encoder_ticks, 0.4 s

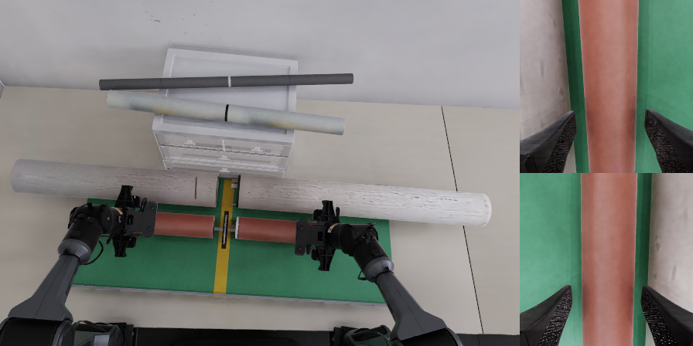R joints 23 78 -40 16 37 -85, 256 -189 113, 28 24 -93, 96 -4 27, 68. L joints -6 80 -43 -12 42 98, 273 253 117, 27 -14 -95, -96 4 -28, 68. Camera -15 0 1124, 39 -5 -92, 2 -100 6
2312,2938,1595,2235,2474,1077,68,1974,2961,1563,1909,2521,3164,68

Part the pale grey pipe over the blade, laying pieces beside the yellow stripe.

2322,2929,1380,2159,2634,1165,69,1974,2973,1342,1949,2675,3130,70
